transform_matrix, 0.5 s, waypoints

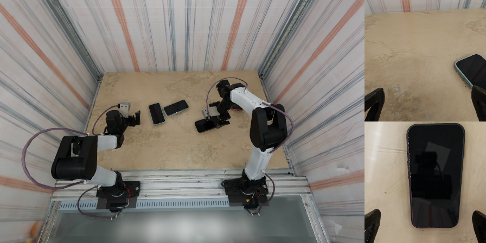R 343 -185 67, -2 23 -97, 95 30 4, 93. L 389 281 86, 90 -12 -42, -12 -99 2, 93. Camera -114 -2 849, 50 0 -87, -1 -100 0
right matrix: -0.300 0.954 -0.025 0.343 0.928 0.298 0.226 -0.185 0.223 0.045 -0.974 0.067; gripper: 0.093
left matrix: 0.417 -0.123 0.901 0.389 -0.031 -0.992 -0.121 0.281 0.909 0.023 -0.417 0.086; gripper: 0.093

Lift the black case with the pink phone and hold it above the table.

right matrix: -0.305 0.948 -0.087 0.331 0.918 0.317 0.237 -0.181 0.253 -0.008 -0.967 0.069
left matrix: 0.416 -0.123 0.901 0.389 -0.031 -0.992 -0.121 0.281 0.909 0.022 -0.417 0.086
